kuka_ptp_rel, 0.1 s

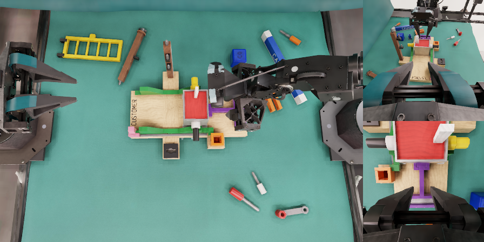R joints -9 -1 38 5 35 -13, 41 -109 69, 0 31 -95, 100 1 1, 29. L joints 6 -64 65 -6 21 6, 22 216 249, 7 -93 -35, -100 -8 1, 28. Camera -130 10 673, 22 0 -98, 0 -100 0

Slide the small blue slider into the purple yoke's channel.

R: PTP_REL {A1 -2.32, A2 0.63, A3 -1.84, A4 -1.09, A5 4.50, A6 -2.94}
R: GRIP(30.0)
L: GRIP(28.7)
